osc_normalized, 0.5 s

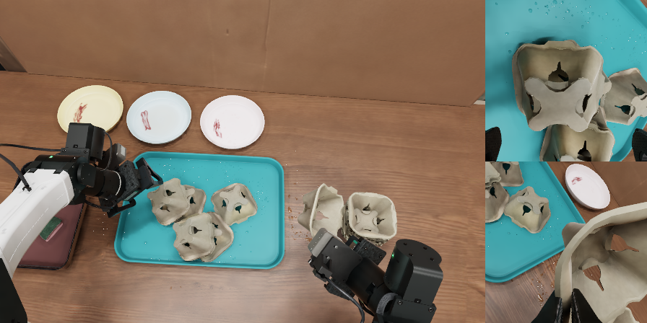R 235 -191 223, 70 44 -57, 71 -51 49, 8. L 349 186 117, 26 -45 -86, 42 -74 52, 86. Camera 51 -42 847, 47 2 -88, 7 -100 2

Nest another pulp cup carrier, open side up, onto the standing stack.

[0.134, -0.326, -0.012, -0.514, 0.181, -0.034, 1.00, 0.000, 0.002, 0.009, -0.002, -0.011, 0.004, -0.83]
